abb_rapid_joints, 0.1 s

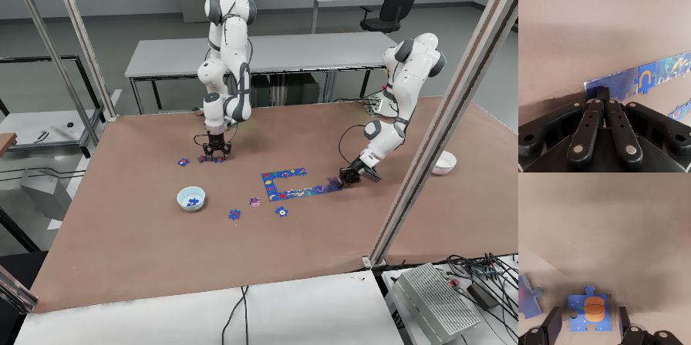R joints 62 15 -50 -163 62 167 132, 322 -549 12, 1 0 -100, 1 100 0, 59. L joints -20 56 -22 -87 -29 157 -6, 587 7 16, 1 -57 -82, 1 -82 57, 0. Camera 1492 -486 987, -73 9 -68, 12 99 0
T_ROB_R: MoveAbsJ [62.0,15.1,-50.2,-163.3,62.3,166.7,132.1], vmax, fine, tool0;
T_ROB_R: g_MoveTo 59.5;
T_ROB_L: MoveAbsJ [-20.2,55.9,-22.0,-87.0,-29.0,156.9,-5.6], vmax, fine, tool0;
T_ROB_L: g_MoveTo 0.1;

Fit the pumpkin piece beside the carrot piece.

T_ROB_R: MoveAbsJ [62.0,15.1,-50.1,-163.6,62.4,166.9,132.0], vmax, fine, tool0;
T_ROB_R: g_MoveTo 59.2;
T_ROB_L: MoveAbsJ [-20.4,56.5,-21.8,-86.5,-28.9,156.8,-5.8], vmax, fine, tool0;
T_ROB_L: g_MoveTo 0.0;
